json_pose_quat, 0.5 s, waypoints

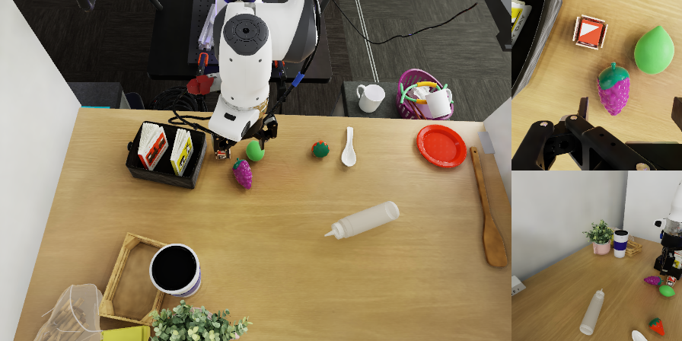R 541 13 106, 3 1 -100, -27 96 0, 81. Camera 949 -1 828, -44 5 -90, 1 100 5
{"arm": {"position": [0.541, 0.013, 0.106], "rotation": [0.015, -0.138, 0.990, 0.005], "gripper": 0.081}}

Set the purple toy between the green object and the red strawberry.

{"arm": {"position": [0.554, 0.011, 0.089], "rotation": [-0.002, -0.143, 0.990, -0.001], "gripper": 0.080}}
